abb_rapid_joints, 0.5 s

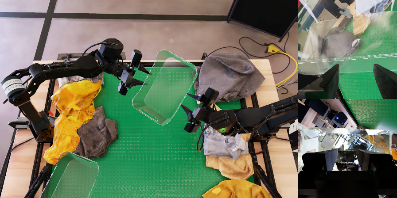R joints 10 68 32 10 52 -14, 80 -128 204, 68 68 -27, -68 46 -57, 41. L joints 35 99 64 1 37 70, 183 22 196, -10 -90 -43, -62 40 -67, 40. Camera -292 16 1032, 42 0 -91, 0 -100 0
T_ROB_R: MoveAbsJ [9.9,68.4,32.1,9.7,52.1,-14.5], vmax, fine, tool0;
T_ROB_R: g_MoveTo 40.6;
T_ROB_L: MoveAbsJ [34.9,98.9,63.8,0.8,36.5,69.8], vmax, fine, tool0;
T_ROB_L: g_MoveTo 40.5;

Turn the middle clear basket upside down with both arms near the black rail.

T_ROB_R: MoveAbsJ [12.0,64.1,28.0,14.7,52.7,-23.2], vmax, fine, tool0;
T_ROB_R: g_MoveTo 40.1;
T_ROB_L: MoveAbsJ [31.6,96.6,59.3,9.7,34.5,68.9], vmax, fine, tool0;
T_ROB_L: g_MoveTo 39.8;
